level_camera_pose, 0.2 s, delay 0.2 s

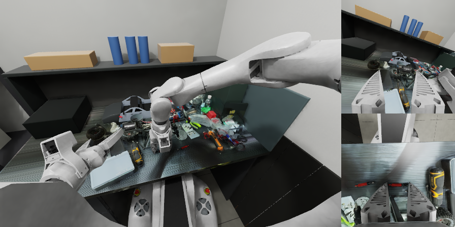R -45 548 424, -3 99 17, -97 1 -23, 69. L -251 363 344, -4 34 94, 94 -30 15, 119. Base. Camera 566, 0 59 81, 100 -1 0
R489637356497599517403501477069 L437591336496534594594470515119 B500500500

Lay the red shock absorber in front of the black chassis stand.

R488637356496599517403500477083
